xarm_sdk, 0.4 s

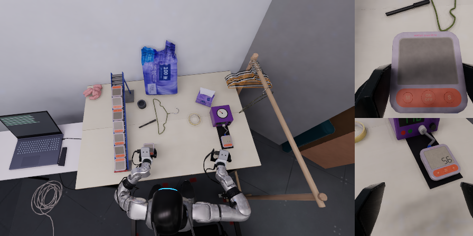R 323 -288 100, 85 -17 -51, -19 -98 1, 83. L 317 160 101, 82 7 -57, 9 -100 1, 70. Camera 57 -45 1145, 42 3 -91, 4 -100 -2
right.set_servo_cartesian([322.9, -287.8, 100.0, 179.3, -59.6, -10.5])
right.set_gripper_position(850)
left.set_servo_cartesian([317.4, 159.7, 101.1, 178.5, -55.3, 6.4])
left.set_gripper_position(718)

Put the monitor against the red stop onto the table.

right.set_servo_cartesian([322.8, -287.8, 99.9, 179.3, -59.7, -10.6])
left.set_servo_cartesian([374.4, 79.2, 55.9, 181.2, -54.8, 3.0])
left.set_gripper_position(582)
